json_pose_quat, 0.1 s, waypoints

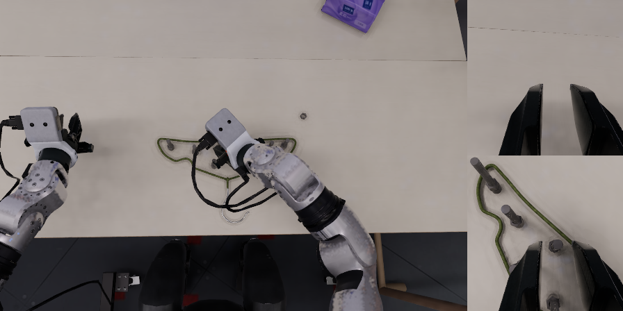R 347 44 53, 37 49 -79, 80 -60 0, 24. L 339 334 93, 85 21 -49, 24 -97 0, 22. Camera 151 24 719, 26 -1 -97, 15 -99 5
{"right": {"position": [0.347, 0.044, 0.053], "rotation": [0.146, -0.847, -0.420, -0.292], "gripper": 0.024}, "left": {"position": [0.339, 0.334, 0.093], "rotation": [0.061, -0.855, -0.107, -0.504], "gripper": 0.022}}

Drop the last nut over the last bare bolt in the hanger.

{"right": {"position": [0.349, 0.042, 0.082], "rotation": [0.149, -0.845, -0.420, -0.296], "gripper": 0.025}, "left": {"position": [0.340, 0.333, 0.093], "rotation": [0.062, -0.854, -0.102, -0.506]}}
